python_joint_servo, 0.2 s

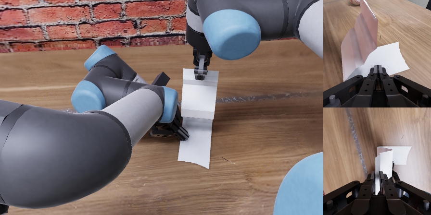R joints -177 -67 84 -113 -92 107, 662 -95 222, 11 -3 -99, -96 25 -11, 8. L joints -201 -38 75 -114 -141 109, 637 -57 22, -42 -67 -61, -84 54 -1, 1. Camera 93 60 799, 63 -8 -77, -12 -99 0
right.servo_j([-3.098, -1.169, 1.461, -1.974, -1.605, 1.868])
right.gripper.move(0.008)
left.servo_j([-3.503, -0.657, 1.317, -1.982, -2.454, 1.899])
left.gripper.move(0.001)

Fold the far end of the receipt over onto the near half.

right.servo_j([-3.112, -1.126, 1.396, -1.930, -1.597, 1.855])
right.gripper.move(0.000)
left.gripper.move(0.000)
